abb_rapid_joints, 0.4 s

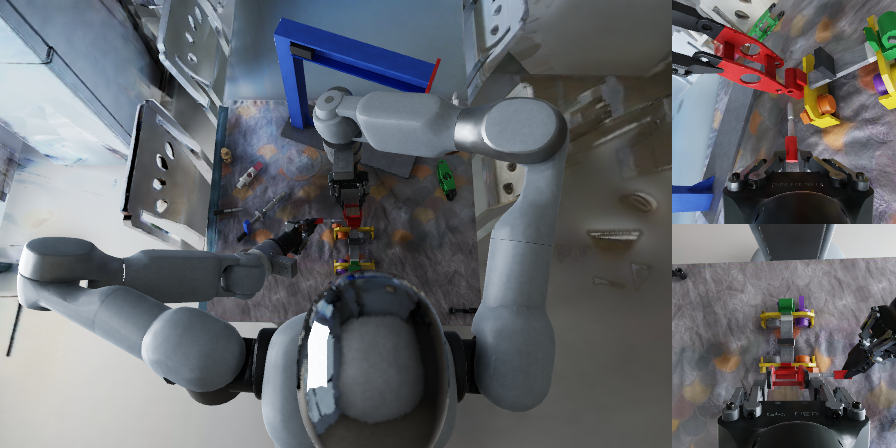R joints 41 85 -92 84 26 27 -74, 383 4 181, -26 -10 -96, -2 99 -10, 46. L joints 1 -22 95 -127 -10 28 -21, 371 100 74, 62 -49 -61, -71 -2 -71, 15. Camera -8 28 1217, 31 1 -95, 2 -100 -1
T_ROB_R: MoveAbsJ [41.0,85.1,-91.5,84.1,26.4,26.5,-73.8], vmax, fine, tool0;
T_ROB_R: g_MoveTo 45.9;
T_ROB_L: MoveAbsJ [0.9,-22.4,94.7,-127.0,-10.3,28.5,-20.6], vmax, fine, tool0;
T_ROB_L: g_MoveTo 14.5;

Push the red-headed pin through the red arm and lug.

T_ROB_R: MoveAbsJ [40.2,84.8,-91.0,84.3,25.7,26.1,-73.8], vmax, fine, tool0;
T_ROB_R: g_MoveTo 0.0;
T_ROB_L: g_MoveTo 0.0;
